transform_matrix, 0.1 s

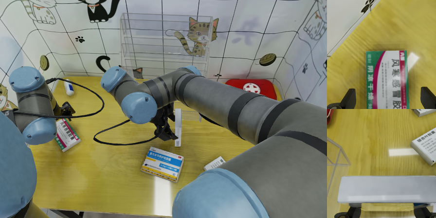R 504 -13 87, 0 -60 -80, -100 0 0, 74. L 516 430 67, 19 18 -96, 68 -73 0, 88. Camera 76 6 755, 61 3 -79, 4 -100 -1
right matrix: -0.004 -1.000 0.002 0.504 -0.803 0.002 -0.596 -0.013 0.596 -0.004 -0.803 0.087; gripper: 0.074
left matrix: 0.706 0.682 0.191 0.516 0.658 -0.731 0.180 0.430 0.263 -0.001 -0.965 0.067; gripper: 0.088

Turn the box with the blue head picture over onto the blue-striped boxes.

right matrix: -0.062 -0.998 0.024 0.484 -0.945 0.051 -0.323 -0.005 0.321 -0.043 -0.946 0.124; gripper: 0.073
left matrix: 0.706 0.681 0.192 0.516 0.657 -0.732 0.181 0.430 0.264 -0.001 -0.965 0.068; gripper: 0.087
